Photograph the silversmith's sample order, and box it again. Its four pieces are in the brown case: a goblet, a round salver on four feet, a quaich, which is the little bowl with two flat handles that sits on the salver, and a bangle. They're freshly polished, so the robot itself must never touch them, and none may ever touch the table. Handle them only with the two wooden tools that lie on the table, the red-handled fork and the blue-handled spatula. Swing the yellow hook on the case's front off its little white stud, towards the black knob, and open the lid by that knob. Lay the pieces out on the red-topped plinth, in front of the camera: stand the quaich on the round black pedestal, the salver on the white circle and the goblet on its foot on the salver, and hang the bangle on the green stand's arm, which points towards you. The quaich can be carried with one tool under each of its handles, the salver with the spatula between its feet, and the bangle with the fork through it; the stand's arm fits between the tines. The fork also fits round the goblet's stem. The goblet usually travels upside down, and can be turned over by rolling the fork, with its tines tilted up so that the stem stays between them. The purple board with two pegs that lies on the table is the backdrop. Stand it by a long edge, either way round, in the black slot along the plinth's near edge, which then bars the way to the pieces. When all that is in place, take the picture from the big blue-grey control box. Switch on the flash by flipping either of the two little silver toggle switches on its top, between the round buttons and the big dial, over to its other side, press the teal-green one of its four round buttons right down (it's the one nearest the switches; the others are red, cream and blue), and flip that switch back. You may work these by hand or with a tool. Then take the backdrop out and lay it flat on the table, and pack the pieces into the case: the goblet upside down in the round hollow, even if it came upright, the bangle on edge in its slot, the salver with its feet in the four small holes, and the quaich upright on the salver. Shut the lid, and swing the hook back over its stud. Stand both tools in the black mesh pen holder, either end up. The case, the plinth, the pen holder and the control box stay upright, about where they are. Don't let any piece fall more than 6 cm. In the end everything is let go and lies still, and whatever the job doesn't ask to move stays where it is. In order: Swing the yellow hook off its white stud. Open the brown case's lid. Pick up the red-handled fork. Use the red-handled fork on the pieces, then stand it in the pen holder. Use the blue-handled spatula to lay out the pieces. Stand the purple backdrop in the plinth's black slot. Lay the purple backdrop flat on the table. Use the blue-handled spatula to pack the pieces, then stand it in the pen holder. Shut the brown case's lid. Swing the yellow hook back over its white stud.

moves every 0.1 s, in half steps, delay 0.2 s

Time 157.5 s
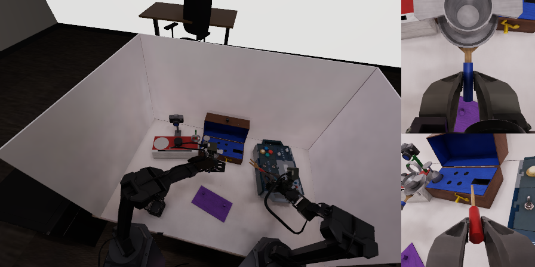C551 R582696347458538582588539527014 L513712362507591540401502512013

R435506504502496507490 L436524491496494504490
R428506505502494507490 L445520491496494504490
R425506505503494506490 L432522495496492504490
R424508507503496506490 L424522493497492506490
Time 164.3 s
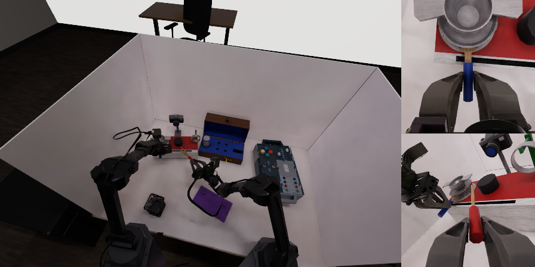C551 R491704368435511575569551552014 L444721388496593536401500489013

hold
hold
hold
hold
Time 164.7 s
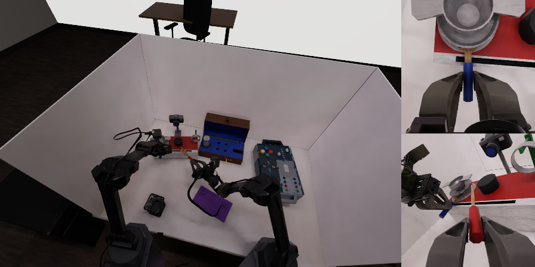C551 R491704368435511575569551552014 L444722388496593536401500489013

hold
hold
hold
hold
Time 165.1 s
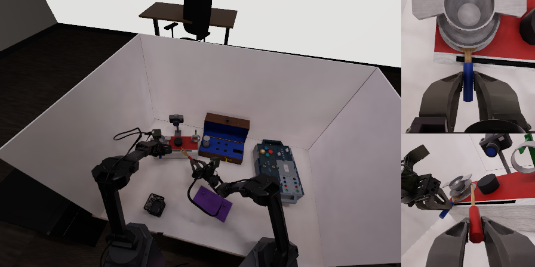C551 R491704368435511575569551552014 L444722388496593536401500488013

hold
L501492501
L501488501503500500490
R499498501 L506488494
L508488486
R480500497493504513490 L510488476
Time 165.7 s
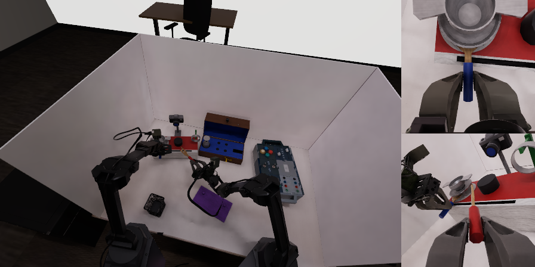C551 R491704368435511575569551552014 L444722389495593536401500488013

R463504495483510523490 L509488470
R453508496479512530490 L511488469
R455520495476514530490 L512490467
R465524502476516530490 L514490469
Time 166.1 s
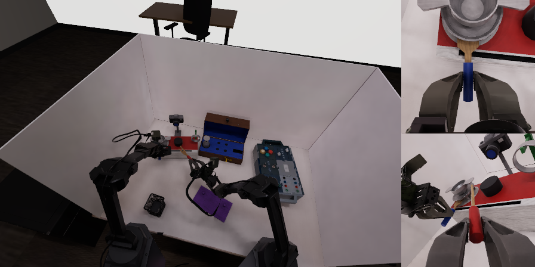C551 R488703368437509577566560546014 L443721385495593536401500487013

R469524506478516531490 L512490467
R468524505478516531490 L514492466
R469524503479516530490 L514492466503504497490
R469522503481516531490 L512494462
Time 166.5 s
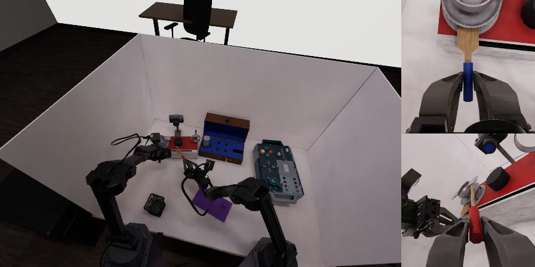C551 R481704369444507583554579530013 L444721380495593537401500486013

R468522505481516531490 L512492464
R467522502482516533490 L512492456
R469522503482516533490 L512494447
R469520503482516533490 L492490448499506501490
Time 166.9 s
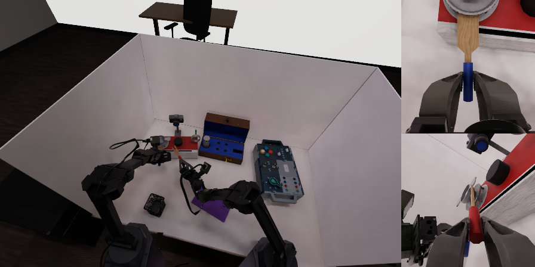C551 R476706369452505587539591516013 L445721374496593537401501487013

R470520502482516533490 L472486451497510503490
R470524505484514531490 L450472471496516501490
R472524506485514533490 L432464490496520501490
R482520505490510521490 L448474494496512499490
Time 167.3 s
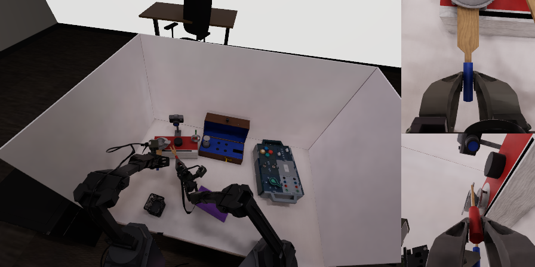C551 R472707370459505591522597505013 L442719368497593536400499492013

R483518512493506516490 L455472501499510499490
R483516520495504511490 L460472503499512499490
R483516523495504511490 L459472505500512497490
R486518520496504510490 L462474502501510499490
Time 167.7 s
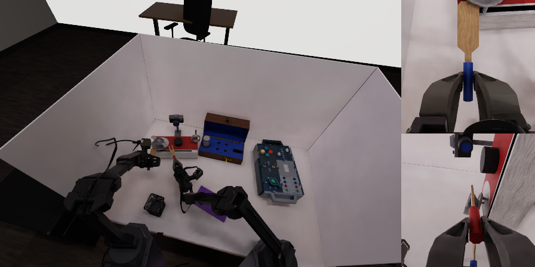C551 R468709372464504593508600498013 L432715366500595533400498504013

R489516517497504509490 L473476505501508499490
R495514511 L483488509500508500490
R497514506 L489496511500506500490
R499512504 L490504513499506499490
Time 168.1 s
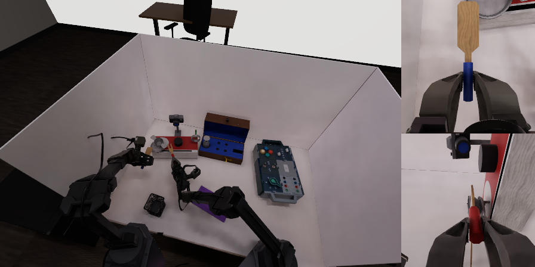C551 R466709374466504594503600497013 L426712367502595532400499510013

R499510504 L490512510496506499490
R500510503 L490510510496506499490
R500508503 L490510510497506500490
R500506503 L493508510
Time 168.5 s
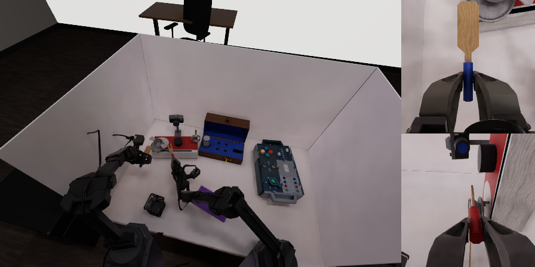C551 R466710374466504594502600497013 L424712369503595531401499513013

L497508506
L500504500
hold
hold
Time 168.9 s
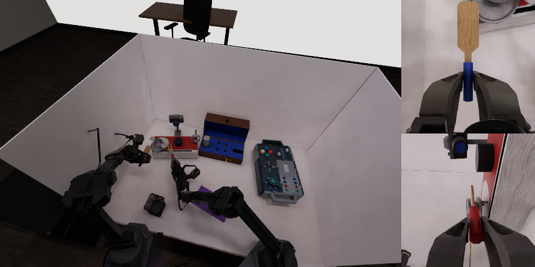C551 R466711374466504594502600496013 L423713370504595530401499515013

hold
hold
hold
hold
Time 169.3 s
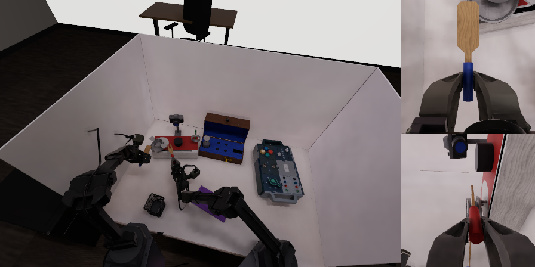C551 R466711374466504594502600496013 L423713370504595530401499515013

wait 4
R514492494 L500504480
R528482488503502503490 L499504460
R536478482 L498502448
R535472481504500504490 L496494449
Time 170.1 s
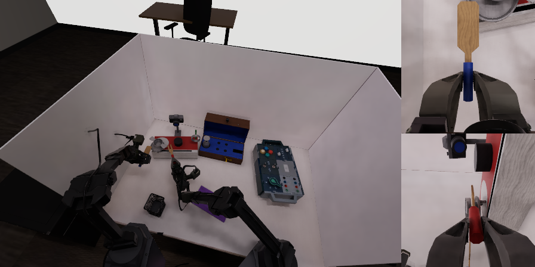C551 R467712373466505594503600496013 L423714367504595530401499516013

R536470471 L494500458501506499490
R540470461500500500490 L490508465501512499490
R539468463501494484490 L483514483501516499490
R539466471502488472490 L483518497503520497490
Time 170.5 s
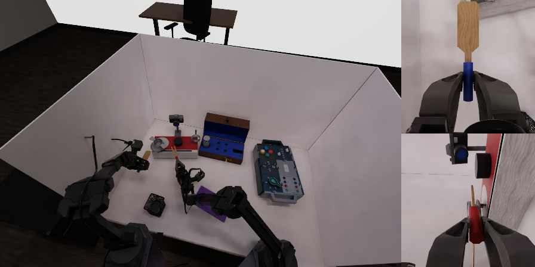C551 R473710370466504594502600497013 L422714361505595530402499519013

R534472485505484463490 L484524502503520497490
R530474498505484460490 L486522503503520497490
R525478502506484462490 L486520503503520497490
R523478502506482462490 L487518504503522494490
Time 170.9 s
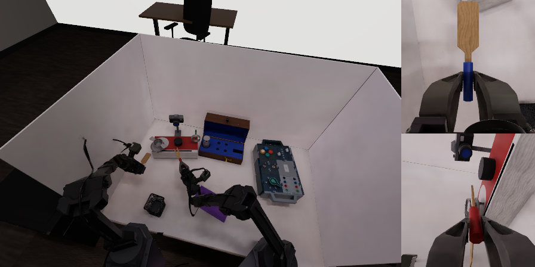C551 R478706366460508591519598499013 L419717360510595531406499533013

R521478501509482462490 L489514506504522496490
R520478503511482460490 L490510507506522497490
R520480500512482462490 L496506504503512497490
R521480501511482463490
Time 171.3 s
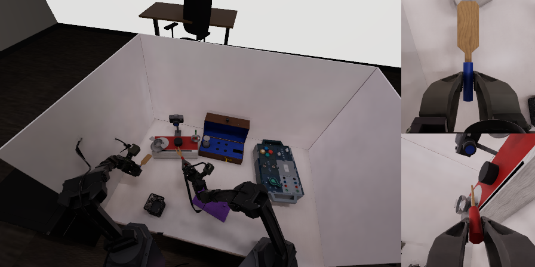C551 R482703367453515587542591507013 L417720361516594531412499548013

R521480501514482463490
R520480500514482463490 L503502497
R520480500515482464490
R521484498515482464490
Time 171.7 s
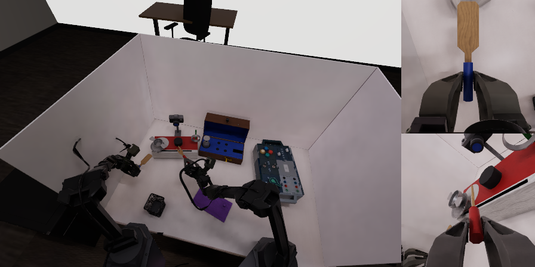C551 R484700368446521582562575522013 L417721362518593532414500550013

R521482498515484464490
R520484500515486467490
R516486498511490477490
R513488498510490479490
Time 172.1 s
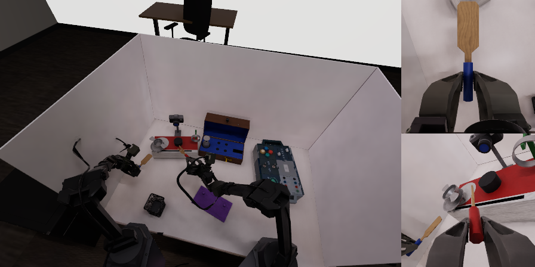C551 R487697369443525578574557536013 L417721362518593531414500550013

R516488498511488474490
R514488500511490477490
R513490504514490477490
R509494503517486474490
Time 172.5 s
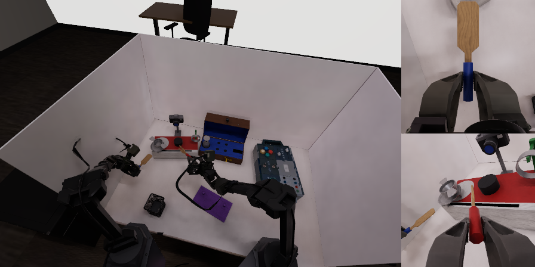C551 R488696369441528576578545544014 L417721361518593531414500550013

R504492501511490483490
R504488501506496494490
R501486501
R501488501
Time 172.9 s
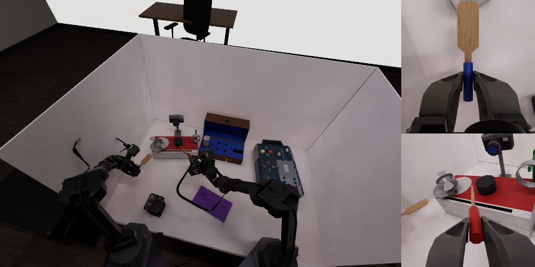C551 R489697369439530574579532552014 L417721361518593531414500550013

R501488501
R503486503
R501490501
R503494500
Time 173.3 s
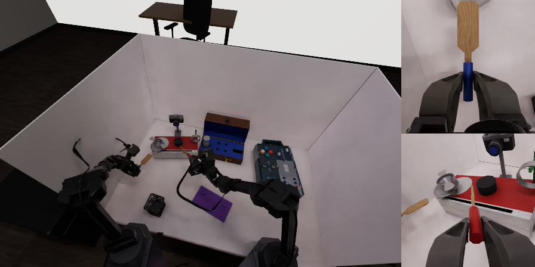C551 R489696369439530573579531553014 L417721361518593531414500550013

hold
hold
hold
hold
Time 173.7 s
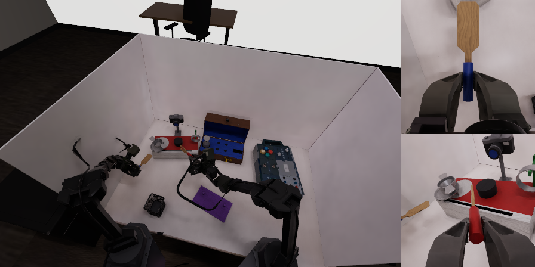C551 R489695369439529574579531553014 L417721361518593531414500550013

R500504497
R500504497
hold
L502502507
L504504513500504500490
L506502514
L506502514
L507502515
L509502514
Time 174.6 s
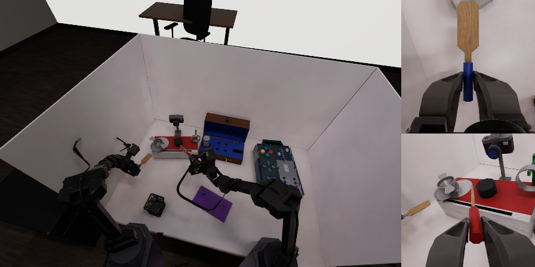C551 R489695369439529574579532552014 L416721363519593531414500551013

L509500517500504500490
L509502517
L507500515500504500490
L506500508
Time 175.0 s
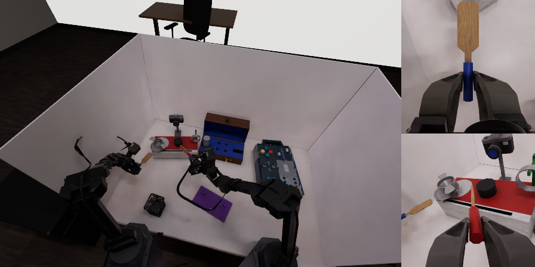C551 R489695369439529574579532552014 L417722365519593531414500552013

L506500506
L506498503
L504498504
L506498503
L504498501
hold
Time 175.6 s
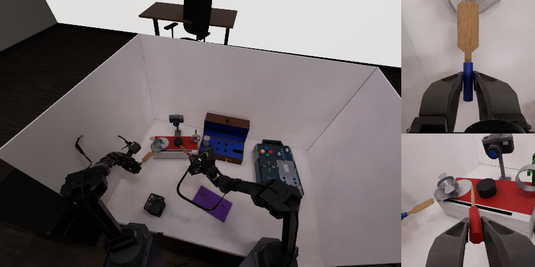C551 R489695369439529574579531552014 L417722366519593531415500553013

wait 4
L500500503
L500502503
L509504511
L517504520
L520504525
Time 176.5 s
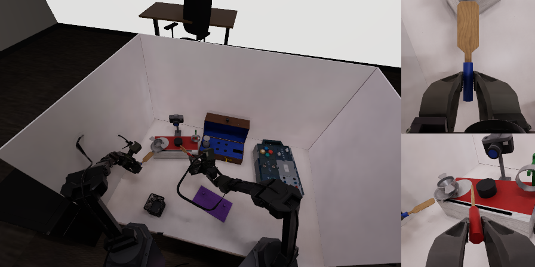C551 R489695369439529574579531553014 L418722367519593531415500553013

L519504527
L516504527
L516504527
L516502527
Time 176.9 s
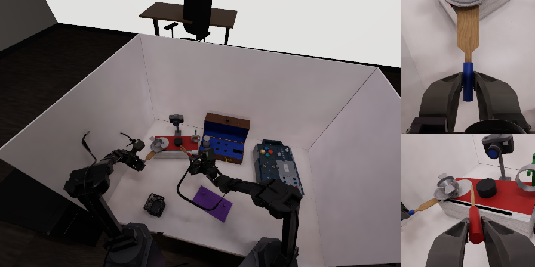C551 R489695369439529574579531553014 L422722371520593531416500554013

L516502527499500499490
L513502527
L515504525
L513502524
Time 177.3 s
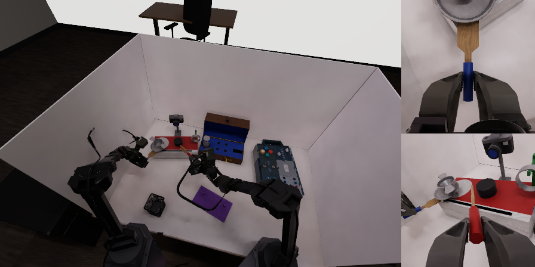C551 R489695369439529574579531553014 L425723376520593530416501554013

L513502521
L510500518
L506500517
L505496518501498501490
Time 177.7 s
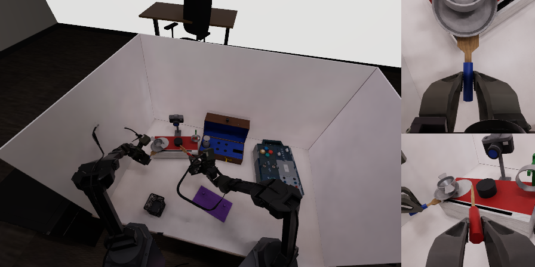C551 R489695369439529574579531553014 L427723379520593530416501554013

L503494517
L504494515
L502498510
L499500504
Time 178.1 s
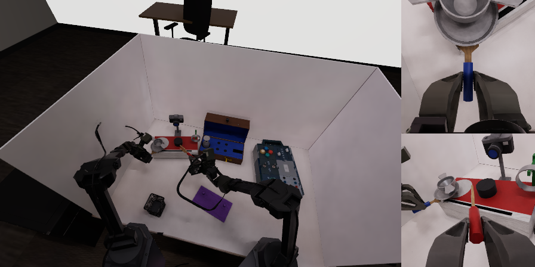C551 R489695369439529574579531553014 L428722382520593530416500554013

L497500503
hold
hold
hold
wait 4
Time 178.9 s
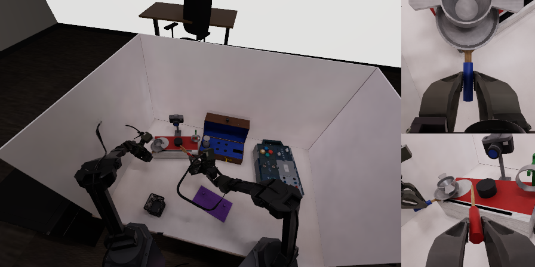C551 R489695369439529574579531553014 L429722383519593531415500553013

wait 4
L499492501503500500490
L499486504504498501490
L500480503
L503474500501502499490
L501468499
L503466500
L500458506
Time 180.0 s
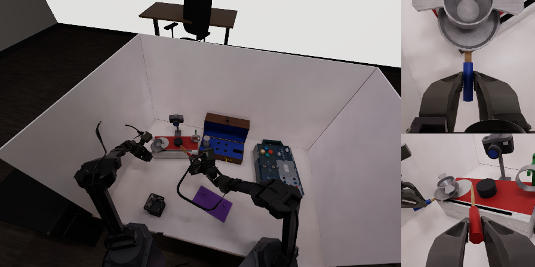C551 R489695369439529574579531553014 L429721383520593530415501553013

L502454507506498503490
L509458508506490503490
L516466507506484503490
L523476508506482503490
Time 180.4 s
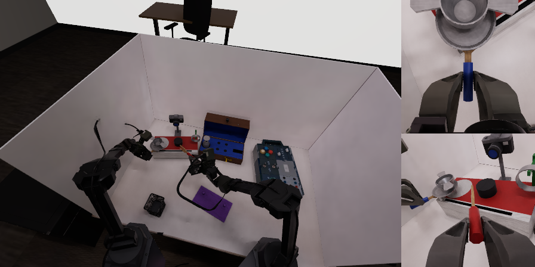C551 R489695369439529574579531553014 L429717383519593530413501550013

L526484505504482501490
L524488504504480501490
L523490502504480501490
L521488504504480501490
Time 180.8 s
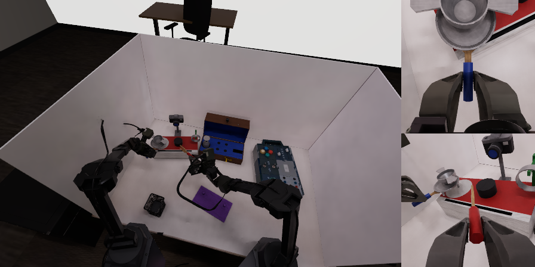C551 R489695369439529574579531553014 L433716384514593533407501538013

L523488505503480500490
L521492507503480500490
L521496510503482503490
L521496510503482503490
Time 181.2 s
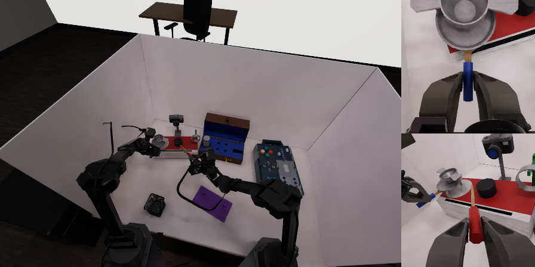C551 R489695369439529574579531553014 L436716385510593534403501523013

L520494511503482503490
L520494511501480501490
L520496511503482503490
L514498508503490503490
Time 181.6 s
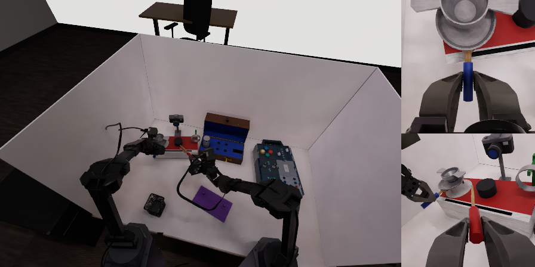C551 R489695369439529574579531553014 L440716386504593535400501509013

L513496510503492503490
L513496510501488501490
L511496508501488501490
L511496511503488503490
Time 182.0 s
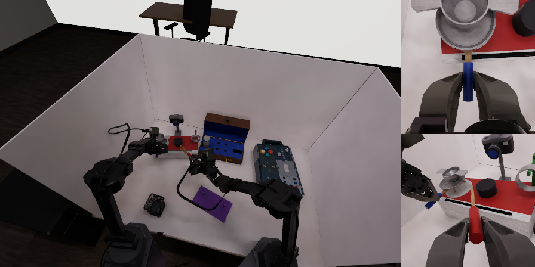C551 R489695369439529574579531553014 L442716387500593535400501499013

L510494515506484503490
L507496513503490503490
L504494510
L502494507
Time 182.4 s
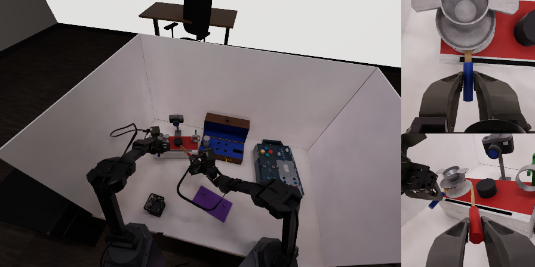C551 R489695369439529574579531553014 L443716389496593536401501489013

L500494506
L501494504
L499496501
L500496503
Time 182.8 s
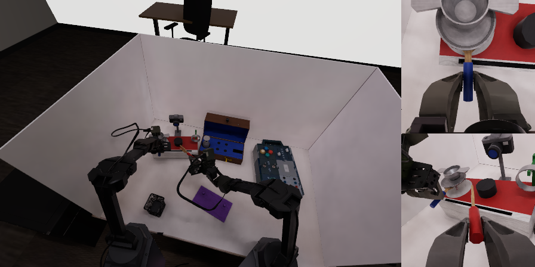C551 R489695369439529574579531553014 L443716389496593536401500489013

L501496501
L501496501
hold
L500496503
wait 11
L500504497
L498508490499500501490
L501516490
L504522490497500500490
